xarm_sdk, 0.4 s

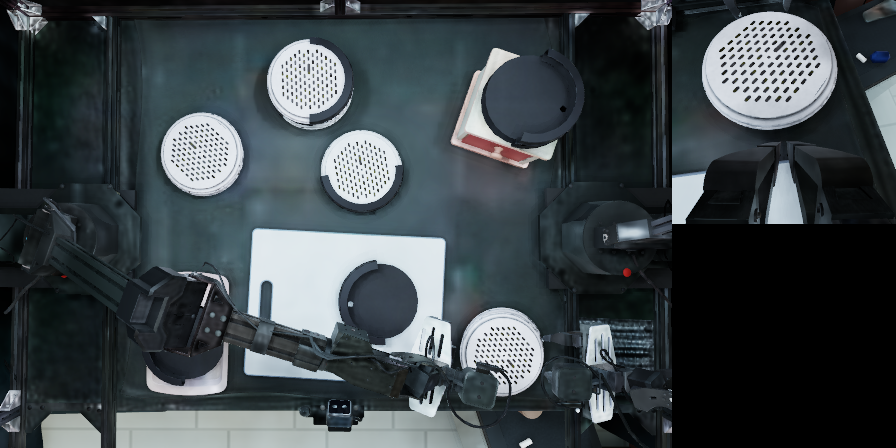R -212 -377 37, -2 41 -91, -100 0 2, 50. L -209 -195 46, -11 -59 -80, -98 18 0, 4. Camera 2 -5 867, 3 1 -100, 0 -100 -1
right.set_servo_cartesian([-211.6, -376.8, 36.7, 178.7, 24.0, -90.7])
right.set_gripper_position(694)
left.set_servo_cartesian([-208.7, -195.5, 45.7, -179.8, -36.6, -100.5])
left.set_gripper_position(54)

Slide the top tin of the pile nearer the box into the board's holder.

right.set_servo_cartesian([-207.1, -353.0, 34.5, 179.5, 24.0, -90.7])
right.set_gripper_position(698)
left.set_servo_cartesian([-207.1, -195.0, 29.9, -179.8, -34.9, -100.5])
left.set_gripper_position(42)
